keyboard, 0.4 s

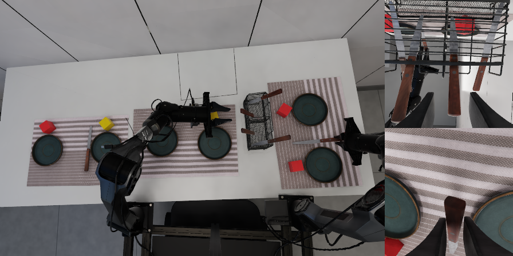R 459 896 122, -12 97 23, 18 25 -95, 15. L 45 813 203, 94 34 4, -6 5 100, 33. Camera 979, -9 98 19, 100 9 0

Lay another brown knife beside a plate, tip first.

R> x6 L> d7 r2 w1 i1 l1
